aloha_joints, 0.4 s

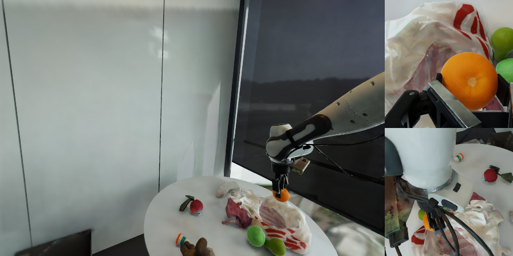R joints 7 4 -18 -124 -10 127 -29, 524 -139 240, -5 -16 -99, -41 90 -13, 67. Camera 2 529 639, 94 -32 -14, -32 -95 7
[0.122, 0.064, -0.322, -2.169, -0.181, 2.216, -0.515, 0.76]

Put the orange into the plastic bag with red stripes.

[0.081, 0.244, -0.325, -1.984, -0.129, 2.287, -0.632, 0.31]
